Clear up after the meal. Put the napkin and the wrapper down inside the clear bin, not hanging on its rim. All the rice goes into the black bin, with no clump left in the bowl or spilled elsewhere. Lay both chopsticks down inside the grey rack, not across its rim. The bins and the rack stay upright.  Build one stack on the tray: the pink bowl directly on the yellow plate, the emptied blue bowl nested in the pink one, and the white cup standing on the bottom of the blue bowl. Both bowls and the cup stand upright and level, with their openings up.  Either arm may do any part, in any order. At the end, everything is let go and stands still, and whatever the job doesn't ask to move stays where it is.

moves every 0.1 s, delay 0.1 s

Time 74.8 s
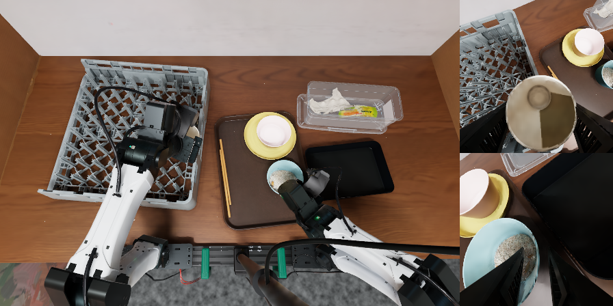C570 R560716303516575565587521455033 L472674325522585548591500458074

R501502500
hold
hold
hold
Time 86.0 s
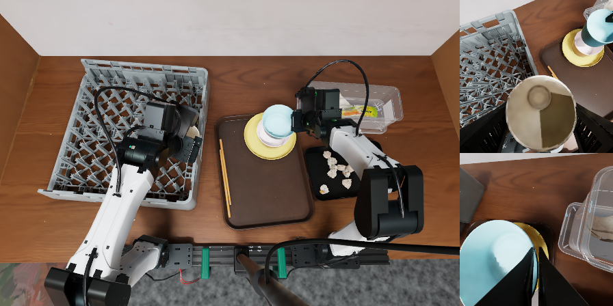C570 R556702357473578556596518522006 L472674325522585548591500458074

R492513494497499506494
R492512494497499505494
R492512494497499505494
R493513494497499505494
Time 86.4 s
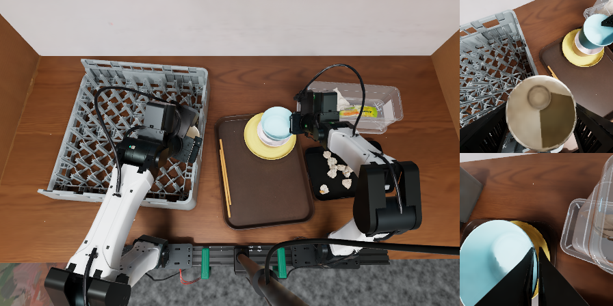C570 R556705357472578556596519521006 L472674325522585548591500458074

R494513494497499505494
R494510494497499505494
R494506494497499505494
R494503495498499505494
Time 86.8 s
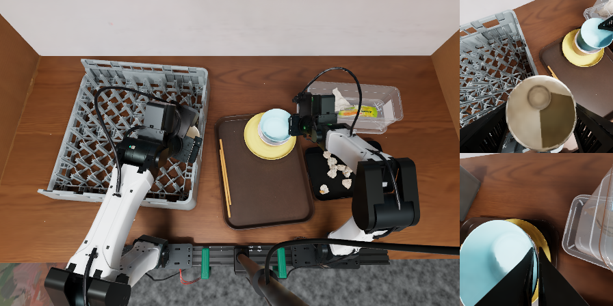C570 R555708357472578556596519522006 L472674325522585548591500458074

R494503495498499505494
R494503495498499505494
R494503495498499505494
R495502496498499504494
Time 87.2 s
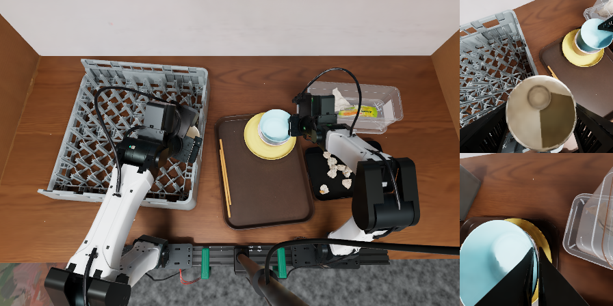C570 R555708357471578555595520522006 L472674325522585548591500458074

R497501498499500503494
hold
hold
hold
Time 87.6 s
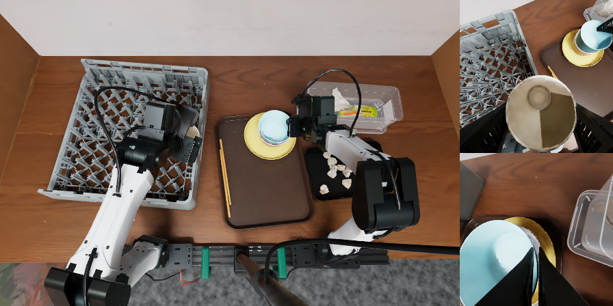C570 R554709356468578554595524522006 L472674325522585548591500458074

hold
hold
R501500500500500500515
R501500500500500500515
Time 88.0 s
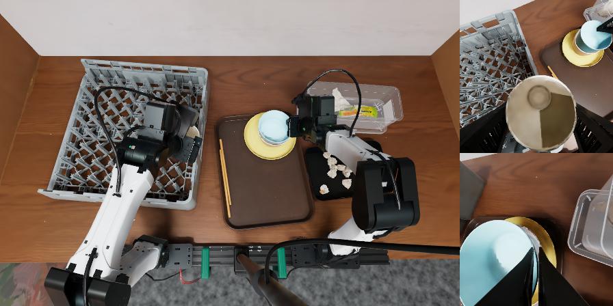C570 R554709356468578554595524522008 L472674325522585548591500458074

R501500500500500500512
hold
hold
hold
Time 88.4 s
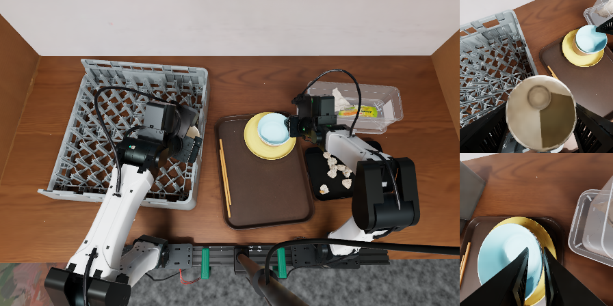C570 R553709356468577554595524522020 L472674325522585548591500458074

L515499504500503499490
L530498507500505499490
L528498508500504499490
R500486504502500500500 L530495513501503499490
R500471508504500500500 L534493516502502498490
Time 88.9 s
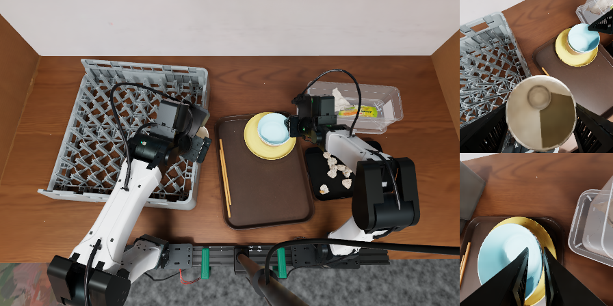C570 R553709356468578554595524522020 L479675325524586546588500453074

R500457512506500500500 L542493519503503498490
R503443514509500500500 L543495518502503498490
R506434514511501500500 L542496519501503498490
R508432512511501500500 L542496519501503498490
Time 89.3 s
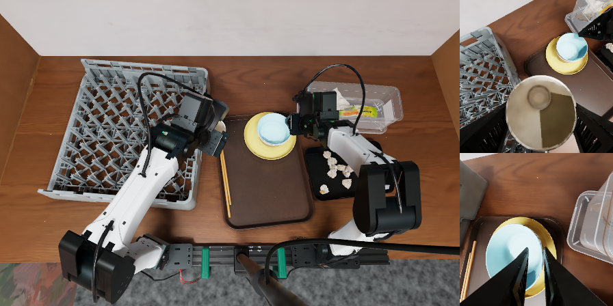C570 R554703355468579552595525521020 L492674330528585546585500448074

R507447510510501500500 L529496514
R510459501508500500500 L530496513501501499490
R515468490504500500500 L535495515502502499490
R519468484504500499500 L544496517501503499490
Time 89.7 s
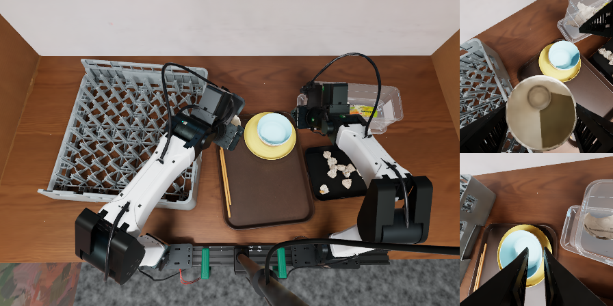C570 R557693355469577555595525520020 L502674334530584545583500444074

R512471489505499499500 L531499513
R513478484504498499500 L531498513501501499490
R517488475 L534497514501502498490
R523491468501498499500 L543497516501504498490
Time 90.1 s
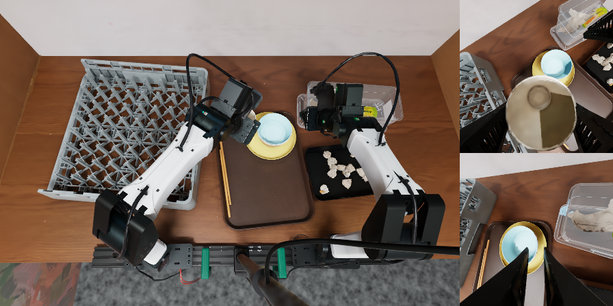C570 R562688351469577556595525518020 L513673339532584544581500441074

R515489478502497498500 L531500511
R514486480503496498500 L531503510500502500490
R517487478503497499500 L535503511500503500490
R521486473503497499500 L543505513500504499490
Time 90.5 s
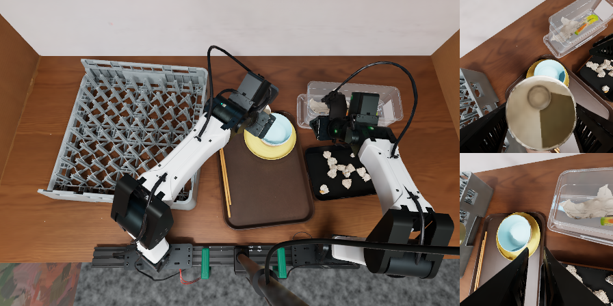C570 R569687342470578554595525517020 L524673343535583544578500438074

R522485472504496498500 L538518510498504501490
R520487471504495498500 L533529507497503502490
R516488475504495498500 L526530504496502502490
R511490481503494499500 L520534503497502502490
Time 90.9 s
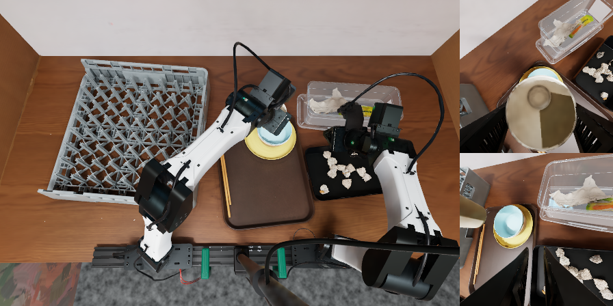C570 R578686333470579554596525516020 L535679346536584541575500434074

R507491486503494499500 L516535503498501501490
R506492488503494499500 L513539501497501502490
R503491492504495499500 L508537496495501503490
R500490495504496499500 L504542496496500503490
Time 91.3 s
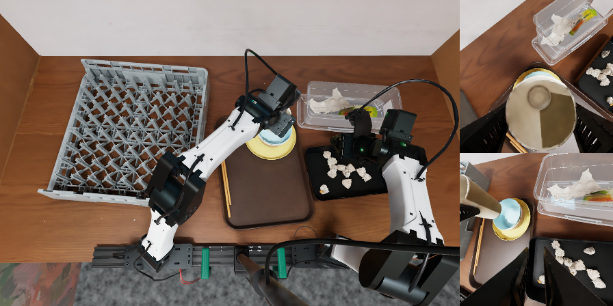C570 R582686329469579552595525518020 L540687348536585540574500432074

R498490497504497499500 L502538499
R498491497503498499500 L501537499497499501490
R498492498503498499500 L500536498497499502490
R498492498503498499500 L499533498497499502490
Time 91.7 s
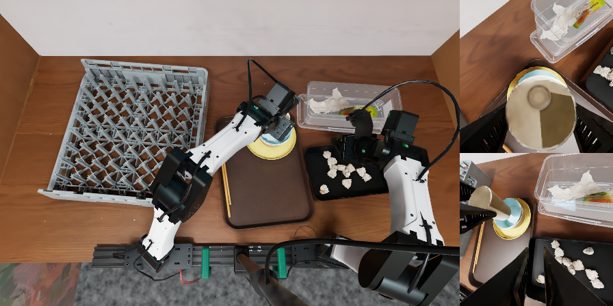C570 R582685328468579552595525520020 L541695348536584540574500432074

R499493498502499499500 L498527497497499502490
R499496499 L498523498497499502490
L498522500
L498523501498498501490
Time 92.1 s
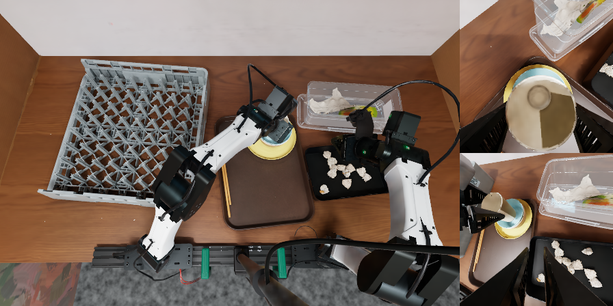C570 R581683327468578553595524522020 L541699349536584540574500432074

L498525501
L497526501498498501490
L497523501498498502490
L496520499497498502490
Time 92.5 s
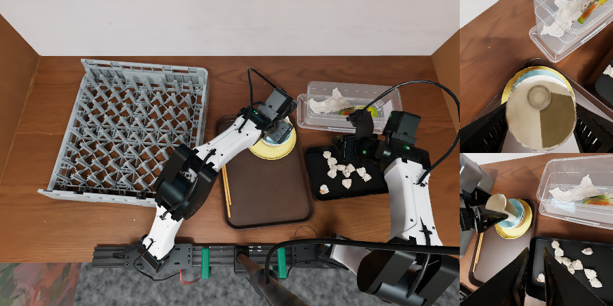C570 R581683327468578553595524522020 L541701349537583541574500432074

L496517498497499502490
L497516498497499502490
L497516498497499502490
L497516499497499502490
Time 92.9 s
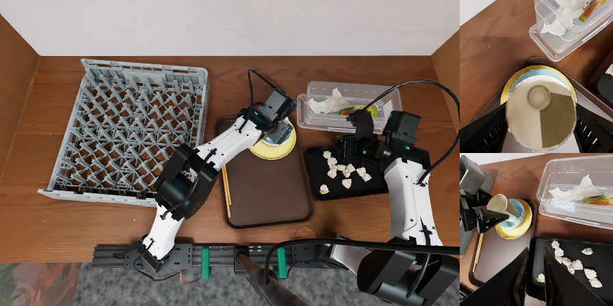C570 R581683327468578553595524522020 L541702349537584540574500432074

L497514499498499501490
L497508499
L498503500
L498502499
